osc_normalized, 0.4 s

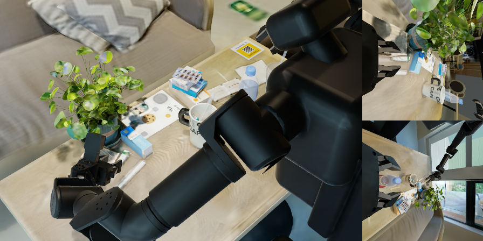R 358 -290 292, 18 85 -50, 98 -20 0, 64. L 468 256 65, 37 -75 -54, -90 -43 -2, 38. Camera -334 710 1164, 51 -47 -71, -68 -73 0

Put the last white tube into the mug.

[0.000, 0.000, 0.000, 0.000, 0.000, 0.000, -0.22, 0.007, 0.013, -0.007, -0.025, 0.008, 0.012, 0.26]
